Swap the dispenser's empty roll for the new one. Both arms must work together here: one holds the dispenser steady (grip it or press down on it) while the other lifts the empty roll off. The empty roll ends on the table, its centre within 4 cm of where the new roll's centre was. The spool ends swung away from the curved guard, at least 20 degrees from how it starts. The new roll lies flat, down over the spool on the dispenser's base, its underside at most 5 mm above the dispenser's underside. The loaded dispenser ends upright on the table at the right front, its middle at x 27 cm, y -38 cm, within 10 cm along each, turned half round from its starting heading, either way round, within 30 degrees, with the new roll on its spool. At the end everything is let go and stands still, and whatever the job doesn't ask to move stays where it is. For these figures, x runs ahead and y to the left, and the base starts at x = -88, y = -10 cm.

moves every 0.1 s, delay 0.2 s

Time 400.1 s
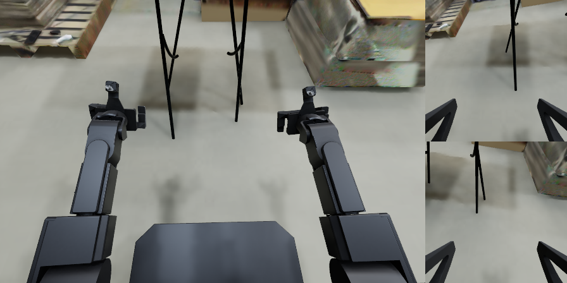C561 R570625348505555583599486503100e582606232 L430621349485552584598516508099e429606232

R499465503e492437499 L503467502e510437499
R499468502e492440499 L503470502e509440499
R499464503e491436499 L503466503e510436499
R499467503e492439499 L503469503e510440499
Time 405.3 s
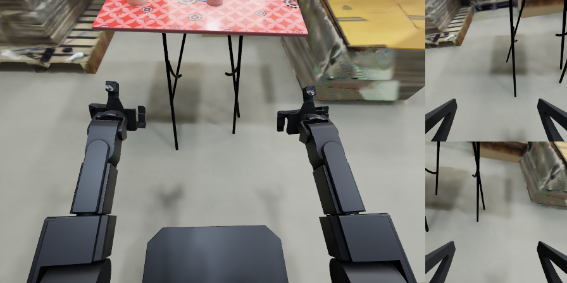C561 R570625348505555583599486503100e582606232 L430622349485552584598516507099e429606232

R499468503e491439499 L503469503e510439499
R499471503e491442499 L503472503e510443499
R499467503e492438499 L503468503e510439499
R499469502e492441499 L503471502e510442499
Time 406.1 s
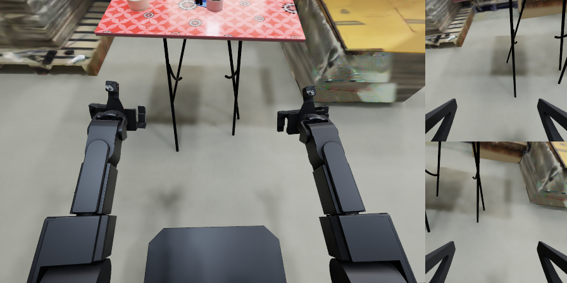C561 R570625348505555583599486503100e582606232 L430622349485553584598516507099e429606232

R499470503e491442499 L503472503e510443499
R499467503e491438499 L503468503e510438499
R499470502e492441499 L503471502e510441499
R499465503e491437499 L503467502e510437499
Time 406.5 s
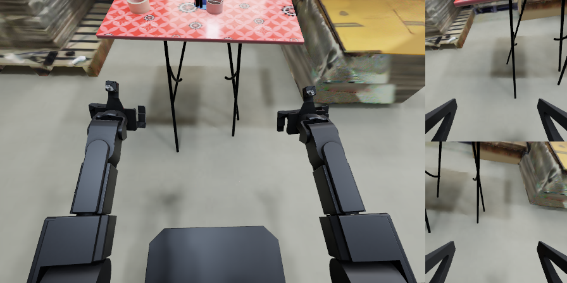C561 R570625348505555583599486503100e582606232 L430621349485552584598516507099e429606232

R499469502e492440499 L503470502e510440499
R499465503e491436499 L503466503e510437499
R499468502e491439499 L503469503e510440499
R499471503e491442499 L503472503e510442499
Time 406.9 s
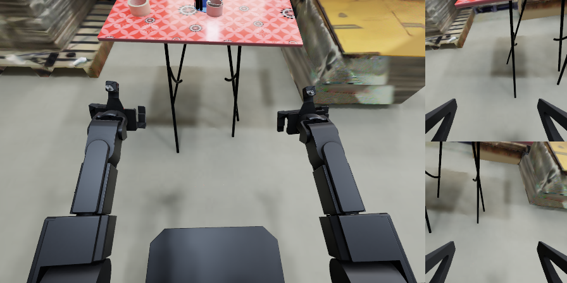C561 R570625348505555583599486503100e582606232 L430622349485553584598516507099e429606232

R500472503e492443499 L503473503e510444499
R499474502e492446499 L503476502e510446499
R499478502e492449499 L503480502e510449499
R499480501e492452499 L502483501e509452499
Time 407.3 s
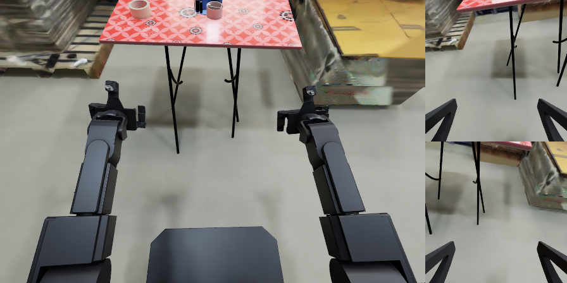C561 R570625349505554584599486503100e582606232 L431621350485551585598516507099e429606232

R499481501e492455499 L502484500e508455499
R499481501e492458499 L503484500e508458499
R498481501e493461500 L503485500e508461499
R498482500e494464499 L504485500e508464499
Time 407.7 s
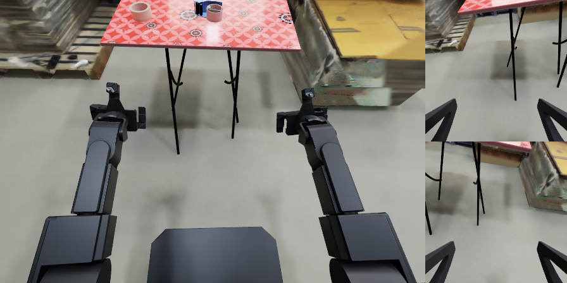C561 R570628349505554584599485504100e582606232 L430623350485551585598517507099e429606232

R498482500e494467499 L503484500e507467499
R497483500e494469499 L500483500e505469499
R498483500e495472500 L499483500e504472499
R500483500e496475500 L498483499e503474499
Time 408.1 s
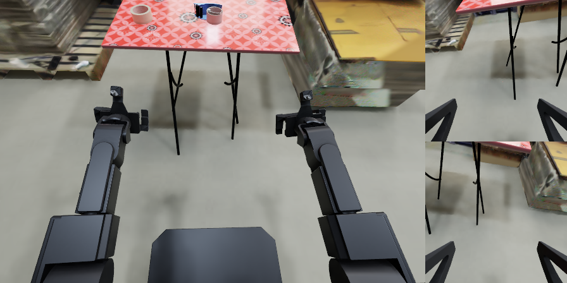C561 R570630349505554584599485504100e582606232 L432627350486552585598517506099e430606232

R501483500e498477500 L499483499e502477499
R500483500e499480500 L500484499e501480499
R500485500e499483500 L500486500e501483500
R500487501e499486500 L500488500e501486500
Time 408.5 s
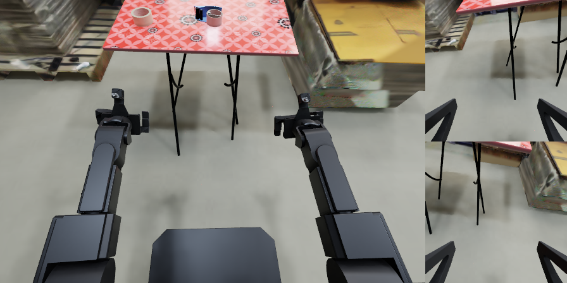C561 R570632349505555584599485504099e581607232 L431628350486551585598517507099e431606232

R500490501e499489500 L500491500e501489500
R499494500 L500493500
R499496500 L500495500
R500498501 L500497500
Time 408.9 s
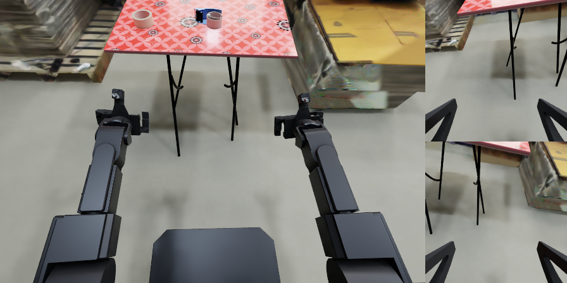C561 R570632349505555583599485504099e581607232 L431629350486552584598516507099e431607232

R500497501 L500497501
R500498501 L500496501
R500498501 L500497500
L500497500
L500497501
L500497501
L500497500
L500498500
L500497500
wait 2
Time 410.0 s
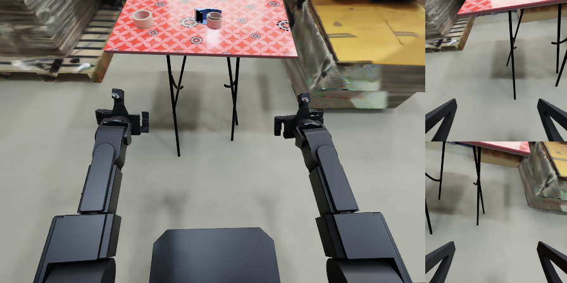C561 R570632349505555584599485504099e581607232 L431629350486552584598516507099e431606232

hold
hold
R499498498 L507499499500503500460
R499497496499499500500 L514498497499506500460
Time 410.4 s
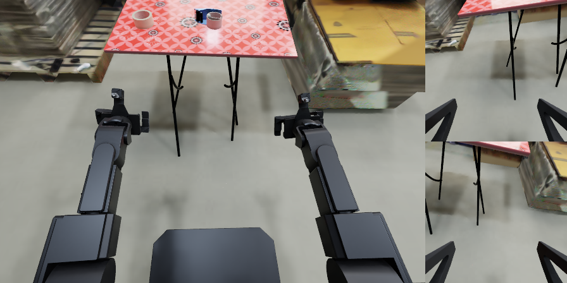C561 R570632349505555584599485504099e581607232 L431628350486552584598516507099e431606232

R498495493498498501500 L526497493498511499472
R498494491 L536497490498515499492
R501496493 L524500491499511501500
R500496492498499500500 L522500491498511501500
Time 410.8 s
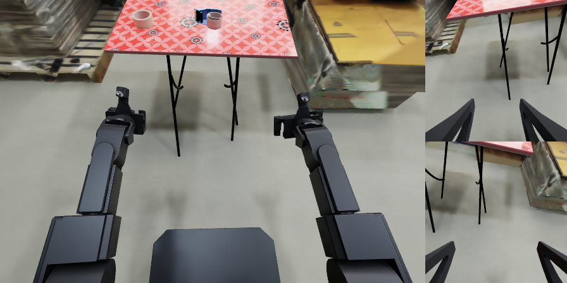C561 R568631348503556583599486506099e581607232 L441626349498552585599514493055e430606232

R500495490497498500500 L530500490497514500500
R500494491 L527499491499512500500
R502494489498498500500 L527500490498512500500
R502494487496497500500 L531501488497515501500
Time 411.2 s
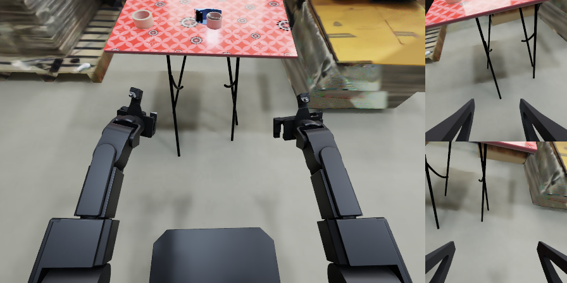C561 R567630345500558582599488508099e581607230 L451625347512553584597513478055e428606231

R505492490 L526500490498512501500
R504492489499498499500 L527499491498512500500
R501493485497497500500 L532498491498515500500
R503493487497498499500 L526497494499512501500
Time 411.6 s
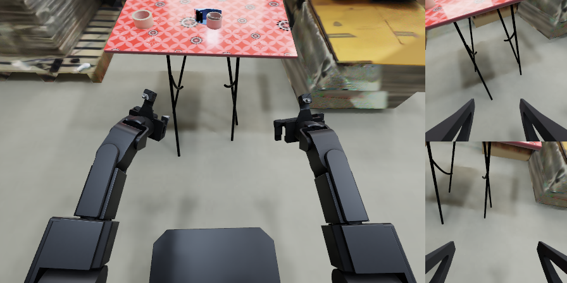C561 R566628341497562579599490512099e582606227 L462625344526556579592511461055e427605232

R503491488498498499500 L525493497500512500500
R501490486497497500500 L531491496500515500500
R503493487498498500500 L525494497500511501500
R503492488498498499500 L526495496499512500500
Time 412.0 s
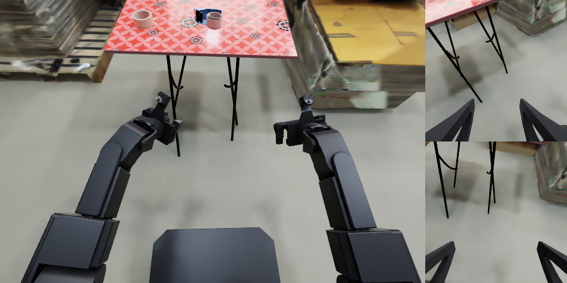C561 R564626336493566575598492516099e584606225 L474624341541557571583509444055e426605234

R501492486496497500500 L532495493498515500500
R501491489498497500500 L525497497499511501500
R503492488498497499500 L524499497499511500500
R501493485497497499500 L532501493497515500500
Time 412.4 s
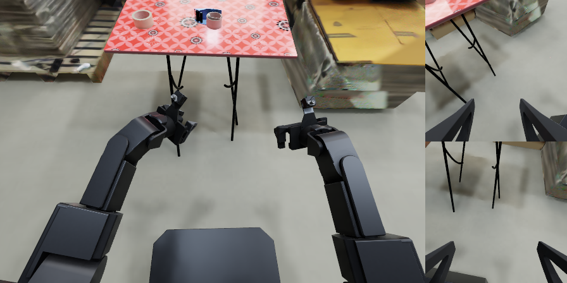C561 R563624332490568572598494520099e585605222 L485621339553556564573509432055e426604240

R503493488 L526502496498512501500
R501492488498498500500 L525500497498511501500
R501492485496497500500 L532502492497514500500
R502492488498497499500 L529501495498511500500
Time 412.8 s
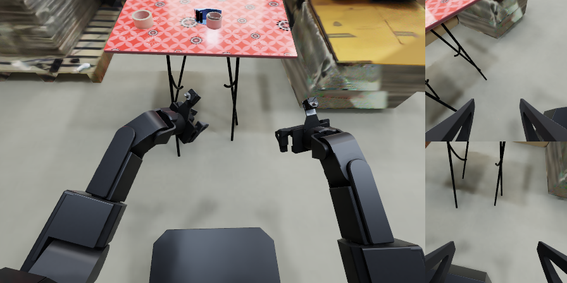C561 R562623327487571569597496523099e587605220 L495620336563557552560507420055e426602246

R502493489498497499500 L530500496497511500500
R501494488497497500500 L535501492497515499500
R502494490 L529501496498512500500
R503494490499499499500 L529501496497511500500
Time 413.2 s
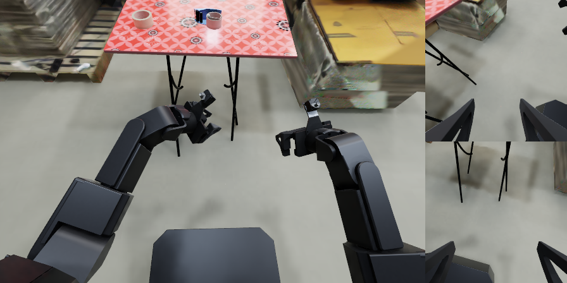C561 R561621323483574565596499527099e589604218 L507619333572557538544505410055e429601253

R502495490498498499500 L531502493497513500500
R502495491 L529501495497512500500
R504496493499499499500 L524500496497509500500
R503497493498499499500 L519503497498508501500
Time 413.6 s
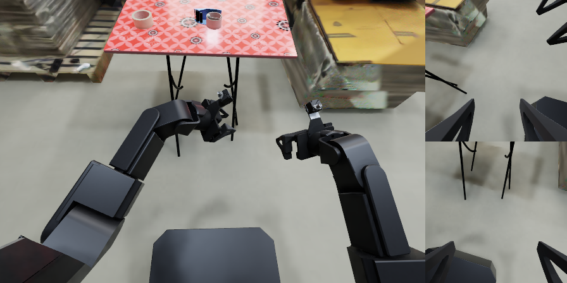C561 R561619321482575564596499529099e589604217 L519617331579556525528503404055e432599260

R503496495 L518503496498507501500
R503496496499499499500 L516502497498506501500
R503497495 L513502497498505500500
R504498496 L509503499498504501500
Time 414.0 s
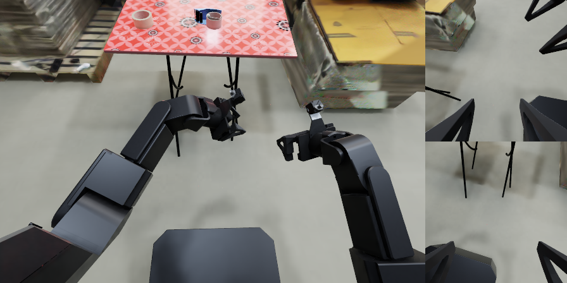C561 R560618319481576562596501529099e590603216 L525617330581557517520502402055e436597265

R503498496 L508503498498503501500
R503498495499499499500 L509501498499504501500
R503498495 L511501497499504500500
R503498495 L511501499499504500500
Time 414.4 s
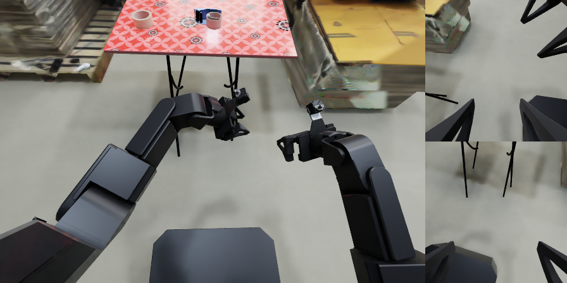C561 R560618318480576561595501530099e590603216 L527617329581557513515501401055e437596268

R503498496 L507502499499503501500
R504498497 L504503500
R504498498 L503503500
R504498498 L503503499
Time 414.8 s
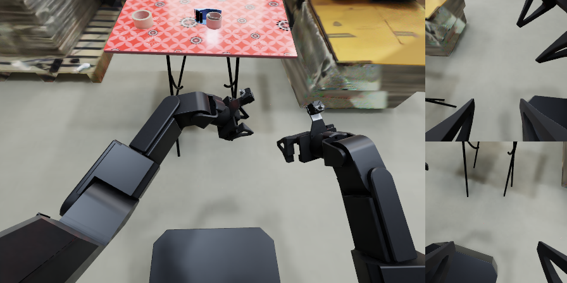C561 R560618318480577561595501530099e590603216 L529616329582556511513501401055e438596269

R504498498 L502503499
R502499498 L503502499
L502501500
hold
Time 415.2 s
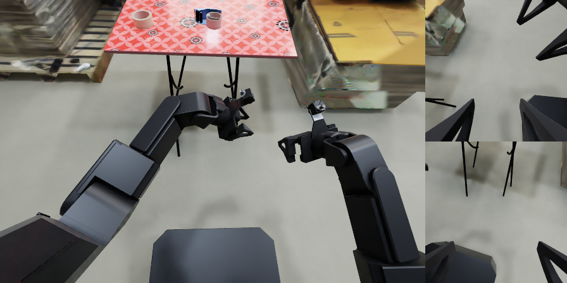C561 R561618317481577561595500530099e591603216 L530617328582557510512500401055e439596270

hold
B505501500
B509503499
B514504500
B518506500
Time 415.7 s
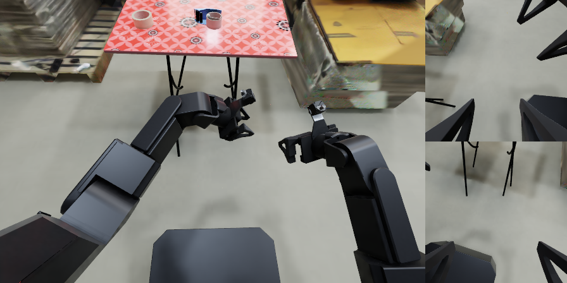C561 R561618317481577561595500530099e591603216 L530617328582557510512500401055e439595271

B519507500
B520507500
B520507500
B520507500
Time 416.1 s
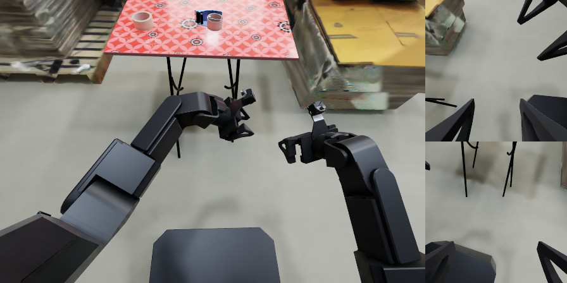C561 R561618317481577561595500530099e591603215 L530617329582557510512500401055e439595270

B520507500
B520507500
B520507500
B520507500
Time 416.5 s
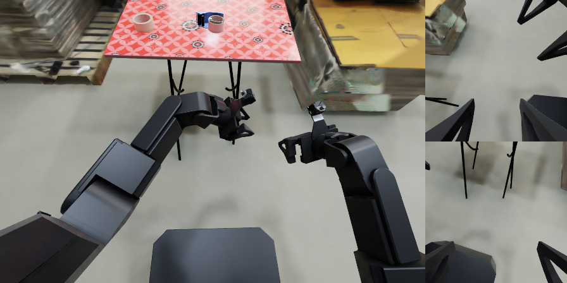C561 R561618317481577561595500530099e591603215 L530617329582557510512500401055e439595270

B520507500
B520507500
B519507500
B519507500
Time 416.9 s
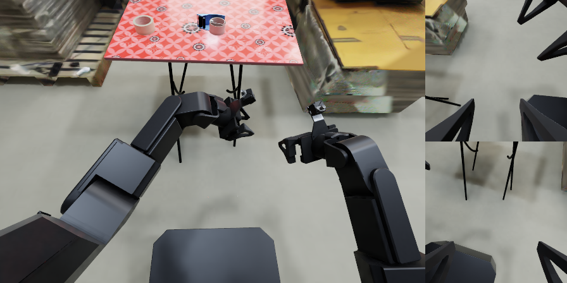C561 R561618317481577561595500530099e591603215 L530617329582557510512500401055e439595270

B519507500
B520507500
B520507500
B520507500
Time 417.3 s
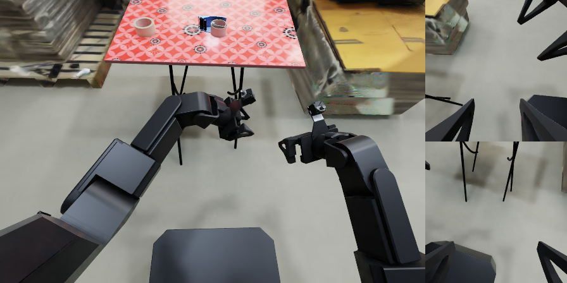C561 R561618317481577561595500530099e591603215 L530617329582557510512500401055e439595270

B520507500
B520507500
B520507500
B520507500
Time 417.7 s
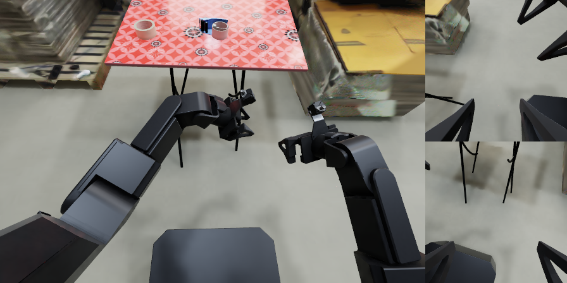C561 R561618317481577561595500530099e591603215 L530617329582557510512500401055e439595270

B520507500
B520507500
B520507500
B520507500
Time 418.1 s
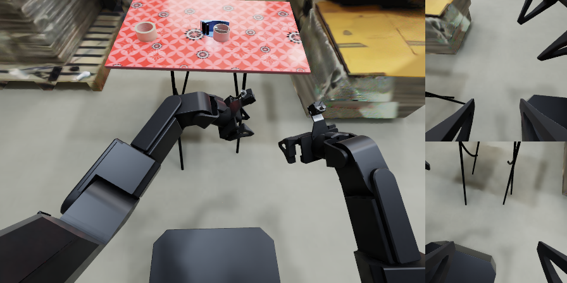C561 R561618317481577561595500530099e591603215 L530617329582557510512500401055e439595270

B519507500
B519507500
B519507500
B520507500
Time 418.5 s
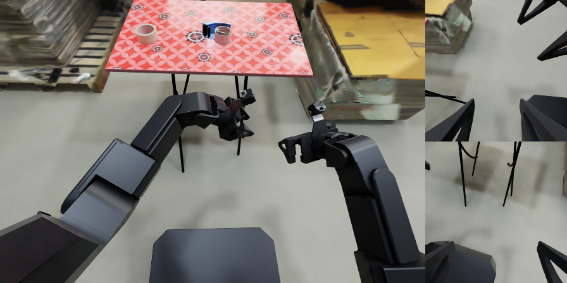C561 R561618317481577561595500530099e591603215 L530617329582557510512500401055e439595270

B520507500
B520507500
B520507500
B520507500
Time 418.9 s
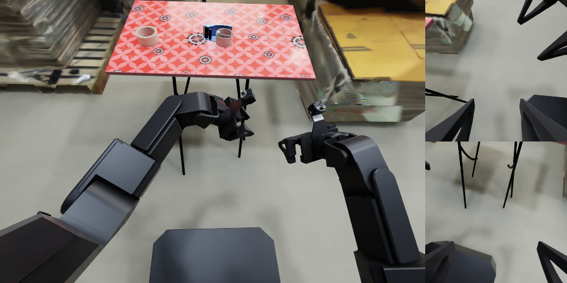C561 R561618317481577561595500530099e591603215 L530617329582557510512500401055e439595270

B520507500
B520507500
B520507500
B520507500
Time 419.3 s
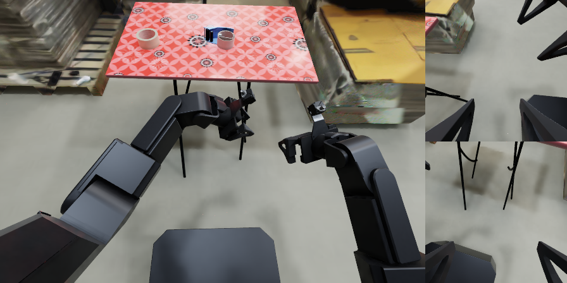C561 R561618317481577561595500530099e591603215 L530617329582557510512500401055e439595270

B520507500
B519507500
B519507500
B519507500
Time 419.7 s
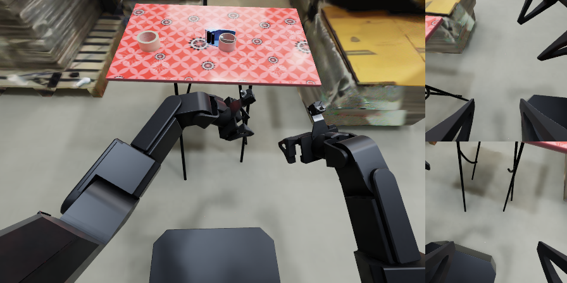C561 R561618317481577561595500530099e591603215 L530617329582557510512500401055e439595270

B520507500
B520507500
B520508500
B520508500
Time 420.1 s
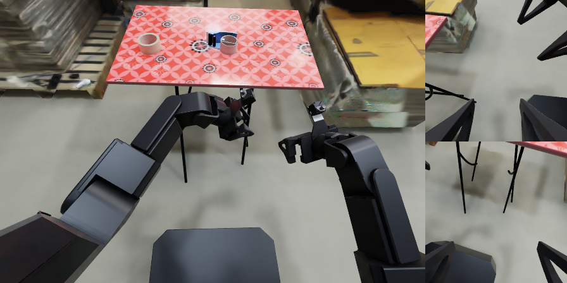C561 R561618317481577561595500530099e591603215 L530617329582557510512500401055e439595270

B520507500
B520507500
B520507500
B520507500
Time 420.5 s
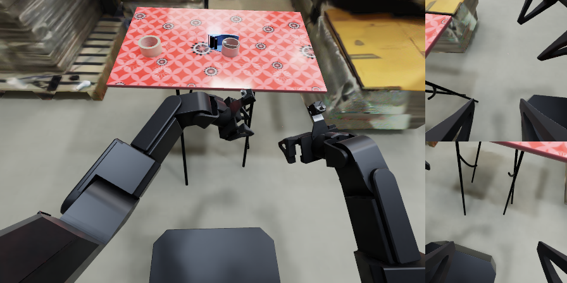C561 R561618317481577561595500530099e591603215 L530617329582557510512500401055e439595270

B520507500
B520507500
B520507500
B520507500
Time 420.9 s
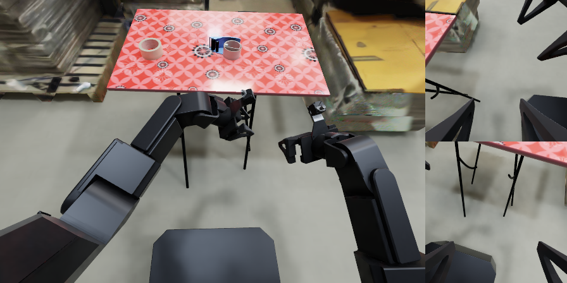C561 R561618317481577561595500530099e591603215 L530617329582557510512500401055e439595270

B520507500
B520507500
B519507500
B519507500
